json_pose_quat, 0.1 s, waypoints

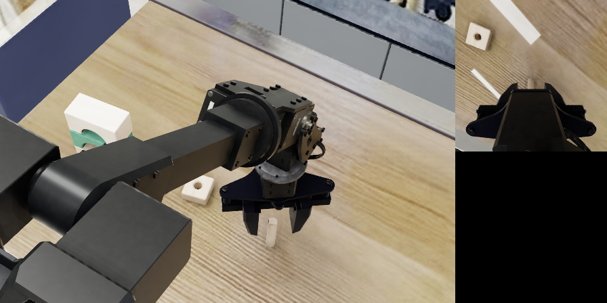R 286 -3 53, 1 0 -100, 58 -81 1, 34. Camera 5 -121 584, 50 30 -81, 52 -86 0
{"arm": {"position": [0.286, -0.003, 0.053], "rotation": [0.000, 0.952, 0.305, 0.008], "gripper": 0.034}}

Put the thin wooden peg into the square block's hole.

{"arm": {"position": [0.285, -0.002, 0.042], "rotation": [-0.002, 0.953, 0.304, 0.004], "gripper": 0.000}}
